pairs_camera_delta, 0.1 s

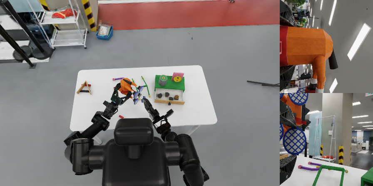R 29 53 1221, -52 -74 42, 4 48 88, 62. L -86 -64 1185, 56 -83 -1, 79 54 -29, 72. Camera 1280, 0 -47 -88

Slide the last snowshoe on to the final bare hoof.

R: position x=-5 y=-2 z=+3 rotation rx=-0.2 ry=-1.4 rz=+2.4 grip=-42 | L: position x=+0 y=+0 z=+0 grip=-41
